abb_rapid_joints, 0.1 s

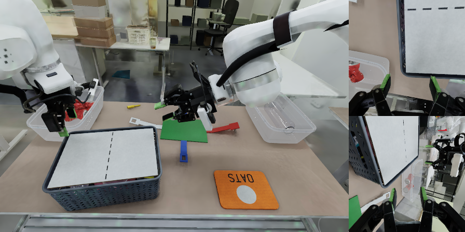R joints 43 -13 -4 -140 88 137 151, 363 44 222, 0 89 -45, -7 45 89, 50. L joints -18 -43 4 -153 4 114 68, 333 335 179, 3 1 -100, -99 -12 -3, 73. Camera -82 23 555, 79 -4 -61, -1 -100 5
T_ROB_R: MoveAbsJ [42.8,-13.2,-3.9,-140.0,87.8,137.1,151.3], vmax, fine, tool0;
T_ROB_R: g_MoveTo 50.3;
T_ROB_L: MoveAbsJ [-18.0,-43.0,3.8,-152.5,4.2,114.0,68.4], vmax, fine, tool0;
T_ROB_L: g_MoveTo 73.1;

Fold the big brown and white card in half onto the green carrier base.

T_ROB_R: g_MoveTo 49.6;
T_ROB_L: MoveAbsJ [-19.1,-48.5,1.7,-155.4,2.1,110.5,65.0], vmax, fine, tool0;
T_ROB_L: g_MoveTo 73.3;
